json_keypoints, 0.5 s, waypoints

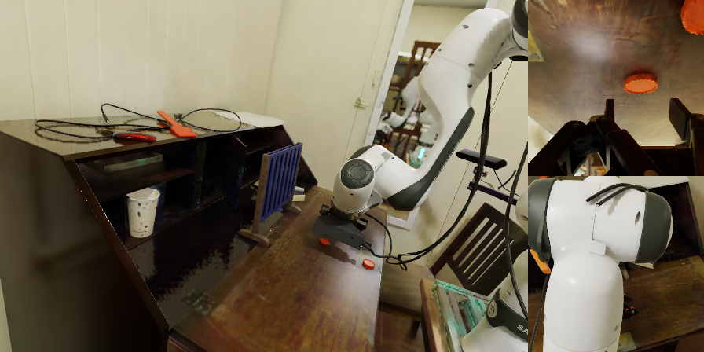R 375 -277 22, 4 -70 -71, 100 0 5, 53. Camera 344 588 430, 33 -89 -33, -90 -39 16
{"arm": {"points": [370.5, -192.7, 107.6, 338.4, -276.9, 20.4, 411.3, -277.1, 24.3]}}

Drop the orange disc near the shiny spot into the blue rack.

{"arm": {"points": [370.2, -188.3, 93.2, 339.0, -272.8, 6.1, 411.4, -272.7, 10.2]}}
